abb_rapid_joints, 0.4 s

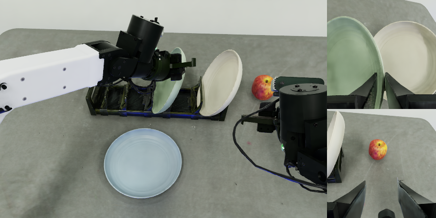R joints 21 60 45 -17 27 9, 342 -262 198, 84 -17 -51, -12 -98 13, 37. L joints -35 116 98 -17 4 -29, 472 -44 174, 61 -53 -59, -31 -84 44, 9. Camera -25 -45 612, 64 6 -77, 9 -100 0
T_ROB_R: MoveAbsJ [20.9,60.3,44.7,-17.3,27.1,8.6], vmax, fine, tool0;
T_ROB_R: g_MoveTo 37.3;
T_ROB_L: MoveAbsJ [-35.4,116.5,97.7,-16.7,4.5,-28.9], vmax, fine, tool0;
T_ROB_L: g_MoveTo 9.4;

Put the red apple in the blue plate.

T_ROB_R: g_MoveTo 38.4;
T_ROB_L: g_MoveTo 26.0;
